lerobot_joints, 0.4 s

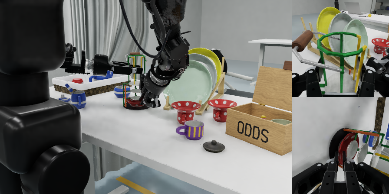R joints 50 0 -2 31 -39 25 12, 404 -8 35, 29 69 -66, 22 63 75, 11. L joints -39 19 1 -67 -55 -38 -23, 429 32 138, 76 -63 -14, -64 -77 0, 60. Camera -315 -654 304, 73 64 -26, 66 -75 0
{"right_j1.pos": 49.9, "right_j2.pos": 0.4, "right_j3.pos": -2.3, "right_j4.pos": 30.6, "right_j5.pos": -39.1, "right_j6.pos": 24.8, "right_j7.pos": 12.1, "right_grip.pos": 13, "left_j1.pos": -38.5, "left_j2.pos": 18.8, "left_j3.pos": 1.0, "left_j4.pos": -67.2, "left_j5.pos": -55.2, "left_j6.pos": -37.6, "left_j7.pos": -23.0, "left_grip.pos": 69}

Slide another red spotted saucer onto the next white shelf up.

{"right_j1.pos": 49.1, "right_j2.pos": -22.0, "right_j3.pos": -1.8, "right_j4.pos": 64.0, "right_j5.pos": -37.5, "right_j6.pos": 15.0, "right_j7.pos": 4.9, "right_grip.pos": 25, "left_j1.pos": -38.5, "left_j2.pos": 18.8, "left_j3.pos": 1.0, "left_j4.pos": -67.2, "left_j5.pos": -55.2, "left_j6.pos": -37.6, "left_j7.pos": -23.0, "left_grip.pos": 21}
